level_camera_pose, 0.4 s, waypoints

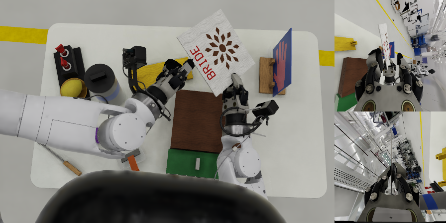R 188 863 281, 0 1 100, -46 89 -1, 3. L 43 759 273, 58 33 74, 53 -85 -3, 38. Camera 1092, 0 98 20, 100 0 0
R547716320500501600454589499003 L511690318558533574553415497038

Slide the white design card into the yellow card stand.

R545713323507503600450586501000 L512690320558533574553415497038
